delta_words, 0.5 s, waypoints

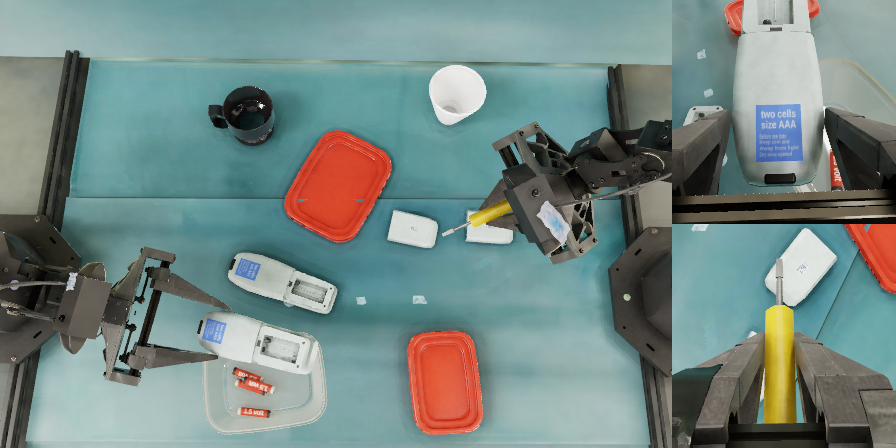R 189 694 223, -50 87 -2, -45 -25 86, 15. L -144 711 82, 93 31 -19, -23 11 -97, 53. Camera 835, 0 96 29, 100 0 0

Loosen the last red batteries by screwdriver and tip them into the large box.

R right 8 down 16 near 8 tipnear 6 cw 15 tipleft 7 close 15 L right 67 down 3 away 28 tipnear 9 ccw 3 tipleft 8 close 40
